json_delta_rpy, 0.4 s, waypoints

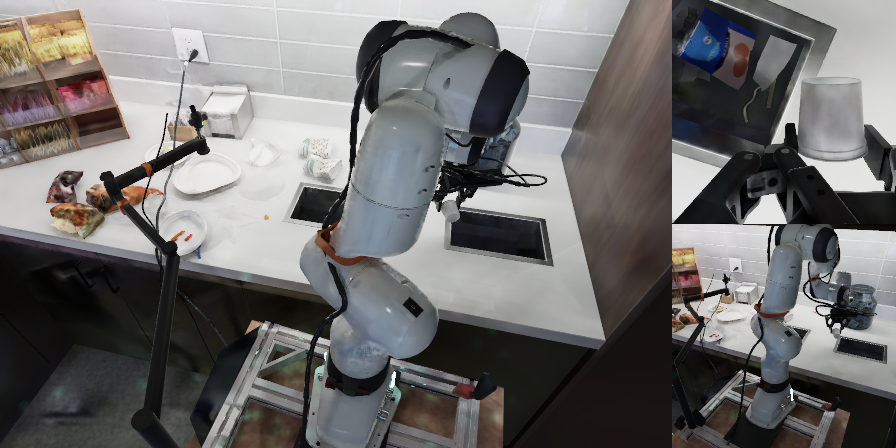R 510 -117 93, 1 -1 -100, -41 91 -1, 49. Camera -397 -75 877, 68 21 -71, 29 -96 0

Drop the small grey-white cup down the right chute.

{"arm": {"position": {"x": 31.2, "y": -64.1, "z": -17.5}, "rotation": {"roll": 2.6, "pitch": 1.1, "yaw": 1.7}}}
